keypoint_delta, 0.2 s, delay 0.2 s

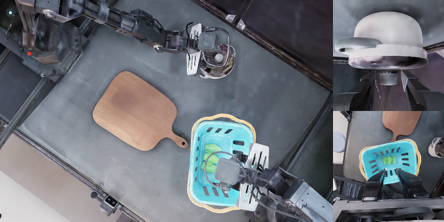R 170 709 -92, -34 93 11, 27 -1 96, 29. L 164 829 240, 86 50 -10, 11 0 99, 40. Camera 912, 0 100 8, 100 0 0

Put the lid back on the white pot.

R500500500499500496501500505 L478470503502500514498499485
